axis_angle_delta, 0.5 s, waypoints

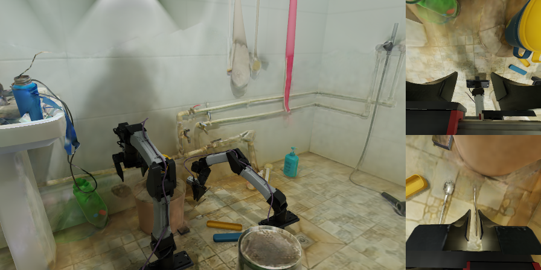R 443 -54 66, -23 62 -75, 92 39 5, 17. L 274 353 402, 46 -1 -89, 0 -100 1, 87. Camera -817 584 958, 83 -45 -32, -48 -88 0

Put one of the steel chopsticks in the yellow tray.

right position: 0.8 -0.3 -5.1; rotation: -0.86 -0.43 -0.28 1.9; gripper: 1.8
left position: 0.0 0.0 0.0
